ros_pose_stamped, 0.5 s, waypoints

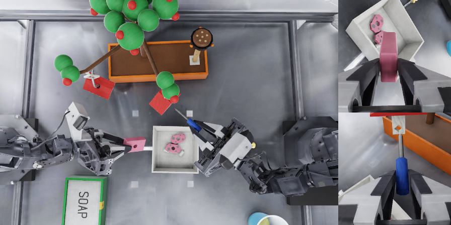R 58 -84 173, 62 70 -35, 75 -66 0, 13. L 10 95 143, 11 -83 -55, -55 -51 66, 18. Camera -6 -5 883, 14 -2 -99, 0 -100 2
right_pose: {position: {x: 0.0582, y: -0.0841, z: 0.1732}, orientation: {x: -0.750, y: -0.339, z: -0.519, w: 0.233}}
right_gripper: {position: 0.0127}
left_pose: {position: {x: 0.0097, y: 0.0945, z: 0.1432}, orientation: {x: 0.849, y: -0.230, z: 0.183, w: 0.439}}
left_gripper: {position: 0.0177}

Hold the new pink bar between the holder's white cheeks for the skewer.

right_pose: {position: {x: 0.0582, y: -0.0841, z: 0.1731}, orientation: {x: -0.750, y: -0.338, z: -0.518, w: 0.233}}
right_gripper: {position: 0.0006}
left_pose: {position: {x: 0.0197, y: 0.0902, z: 0.1569}, orientation: {x: 0.754, y: -0.262, z: 0.444, w: 0.408}}
left_gripper: {position: 0.0050}
